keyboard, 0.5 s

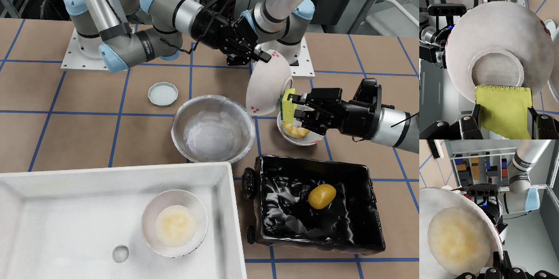R 146 419 454, 83 5 -55, 2 -100 -7, 6. L 215 482 375, -91 18 36, 18 98 -4, 47. Camera 798, 5 86 50, 100 -6 0

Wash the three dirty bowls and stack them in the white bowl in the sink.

R> a5 f1 s6 i3 e11 l1 x6 L> d16 r3 w13 i2 e9 l1 x40
